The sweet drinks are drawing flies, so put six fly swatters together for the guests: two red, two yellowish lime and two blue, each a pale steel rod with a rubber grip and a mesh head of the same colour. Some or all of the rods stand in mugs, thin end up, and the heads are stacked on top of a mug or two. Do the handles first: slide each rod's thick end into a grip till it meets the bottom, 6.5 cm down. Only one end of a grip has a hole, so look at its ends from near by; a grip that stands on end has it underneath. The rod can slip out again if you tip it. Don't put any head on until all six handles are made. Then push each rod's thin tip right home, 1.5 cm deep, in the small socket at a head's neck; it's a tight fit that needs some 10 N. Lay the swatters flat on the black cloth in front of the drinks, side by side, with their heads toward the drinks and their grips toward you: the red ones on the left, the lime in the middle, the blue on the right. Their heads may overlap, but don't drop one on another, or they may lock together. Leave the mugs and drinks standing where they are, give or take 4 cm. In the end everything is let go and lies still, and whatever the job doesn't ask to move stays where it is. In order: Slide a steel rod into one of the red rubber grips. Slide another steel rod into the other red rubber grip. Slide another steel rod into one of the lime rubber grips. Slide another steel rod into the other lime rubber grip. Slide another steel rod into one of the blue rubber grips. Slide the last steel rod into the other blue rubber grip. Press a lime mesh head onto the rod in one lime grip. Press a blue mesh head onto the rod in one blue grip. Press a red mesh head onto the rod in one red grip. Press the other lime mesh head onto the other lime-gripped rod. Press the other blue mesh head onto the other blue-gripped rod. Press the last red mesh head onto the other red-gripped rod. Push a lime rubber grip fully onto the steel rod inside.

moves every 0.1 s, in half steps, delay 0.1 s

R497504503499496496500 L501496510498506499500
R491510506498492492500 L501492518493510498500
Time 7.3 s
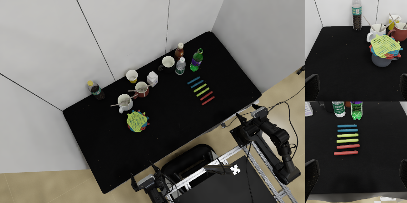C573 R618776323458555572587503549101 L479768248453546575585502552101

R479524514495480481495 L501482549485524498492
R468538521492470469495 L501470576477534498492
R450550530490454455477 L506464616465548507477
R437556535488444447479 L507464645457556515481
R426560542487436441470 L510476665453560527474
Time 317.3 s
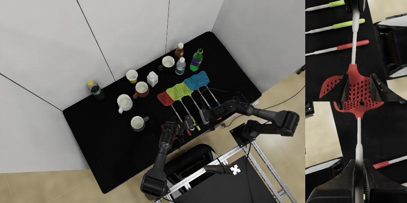C573 R556794308434571476482516597008 L533788298532594512532501405025

R460574568498582492492 L477458498508462500500
R442576565495586489492 L474468496510448497500
R423574553496588491492 L474482494515440494500
R408570545498588494492 L478492495521438493500
R389562527507588502492 L480498495526440489500
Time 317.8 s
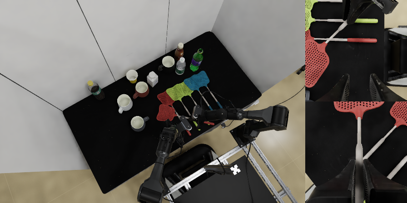C573 R544810319436576513538517591008 L528782296527592528560507421025

R379562513512588507492 L480500495529442484500
R385562497520584511492 L472504489530444480500
R396564490523580517492 L469508483529446476500
R428562492522562515492 L464512480524450475500
R452560498520548513492 L463514479518456475500
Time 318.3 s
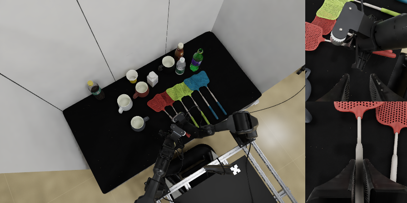C573 R522824318451568554580512559008 L521784291521582553587509452025

R476550502515528509492 L470510481515464478500
R488540503508514506492 L473510484511470480500
R494526502505504505492 L479506491509478485500
R493516498 L486502495506484490500
R491508498 L494498502504492493500
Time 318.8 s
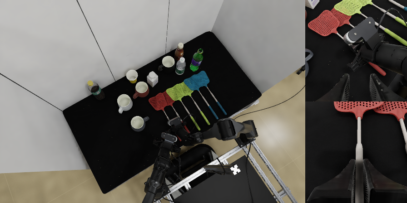C573 R520832319456564563587511548008 L516787287519577561595501469025

R493508498 L497496505505496497500
R493506498502498501519 L502494506
R495506497502498501519 L503494505
R495506497502498501515 L502496506
R493502498 L503496505
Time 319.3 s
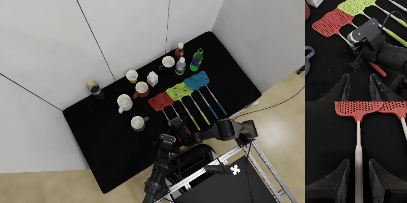C573 R520833319456564563587512548025 L515787287518576563596500472025

R495500497 L503496503
R495498497
hold
hold
hold
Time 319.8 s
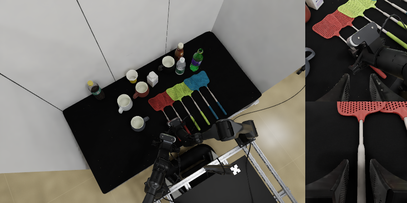C573 R519833319455563563586512549026 L515787287519575564596500472025

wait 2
R502490501
R502480501
R513458501498492501500
R522436498496484501500
R548426494487466505500
R562424486477450508500
